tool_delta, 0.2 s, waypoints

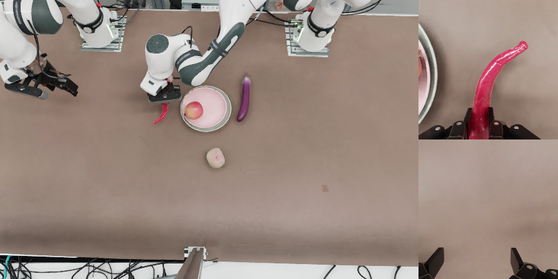R -538 834 470, 1 100 2, -97 1 26, 89. L -191 979 510, -10 99 -6, -97 -11 -20, 24. Camera 1037, 0 95 32, 100 0 0

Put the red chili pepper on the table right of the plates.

R498504497500502498500 L504504506499500499476
